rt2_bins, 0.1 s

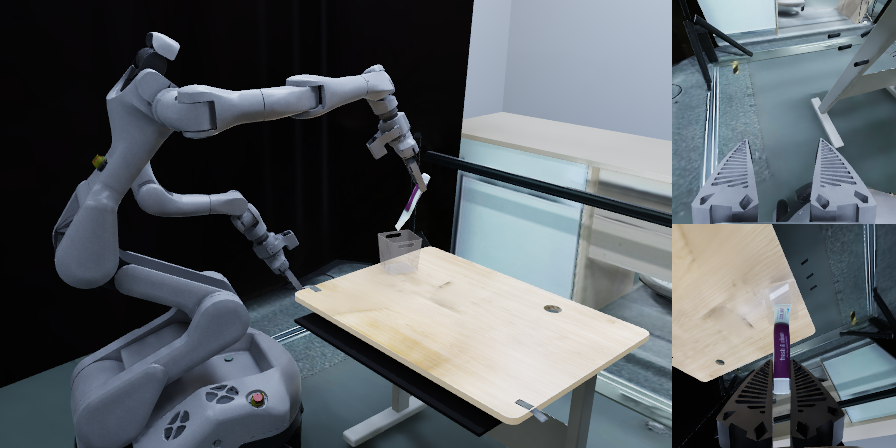R 746 -69 276, 43 -9 -90, 22 97 1, 30. L 445 224 -146, 52 -1 -86, 0 -100 1, 119. Base. Camera -291 -1814 883, 37 86 -34, 92 -40 0

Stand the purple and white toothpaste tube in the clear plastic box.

0 127 129 122 128 128 129 201 128 128 128 128 128 128 3 128 128 128
